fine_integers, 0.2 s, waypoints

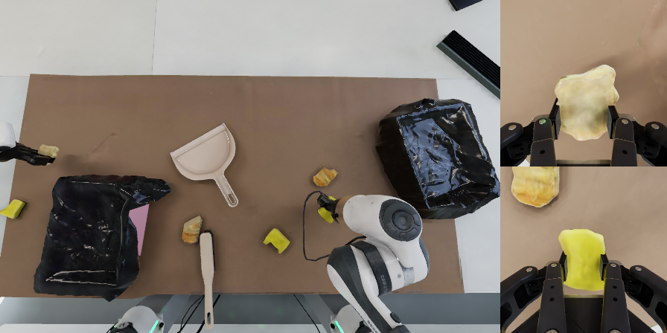R 437 -268 60, 1 -3 -100, -59 -80 2, 38. L 605 682 65, 0 1 -100, -44 -90 -1, 46. Camera 474 6 761, 14 -2 -99, 0 -100 2
43663,-26781,5993,29624,-9749,239,3794,60469,68231,6471,-30534,7113,-54,4583

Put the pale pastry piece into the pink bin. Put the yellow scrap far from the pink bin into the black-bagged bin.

45797,-35092,11065,29430,-10981,91,43,57066,63578,14103,-30710,6509,90,554
